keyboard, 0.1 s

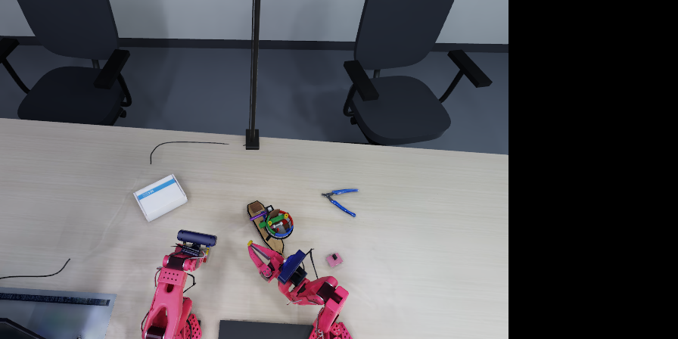R 10 762 271, -74 -7 66, 66 0 75, 5. L -140 784 274, 6 88 46, 96 7 -26, 15. Camera 878, 2 82 57, 100 -3 0

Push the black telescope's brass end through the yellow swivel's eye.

R> x5 L> x1
